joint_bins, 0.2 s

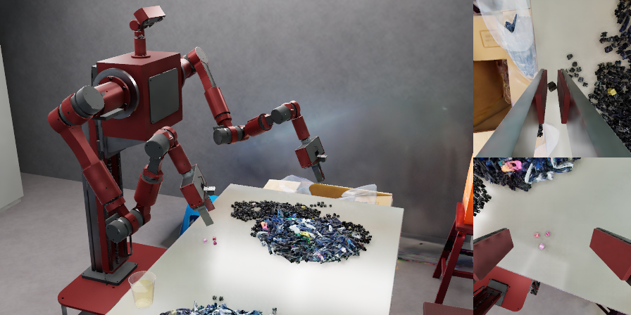R joints 124 -87 -79 -123 13 134 -20, 399 -319 118, 39 15 -91, 34 -94 -1, 92. L joints -126 -114 115 -77 14 96 -23, 662 162 94, 42 -5 -90, -12 -99 0, 11. Camera 983 -1680 849, -32 88 -34, 94 34 0

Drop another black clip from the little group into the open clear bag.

128 128 128 128 128 128 128 253 151 141 132 75 120 151 156 0
